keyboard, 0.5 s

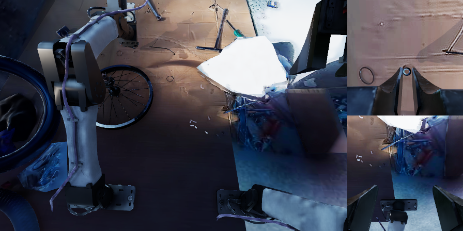R 285 247 204, 2 87 49, 100 2 -6, 87. L -193 519 575, 1 74 67, 100 2 -4, 14. Camera 559, -1 92 39, 100 1 0

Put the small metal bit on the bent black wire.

L> f1 z16
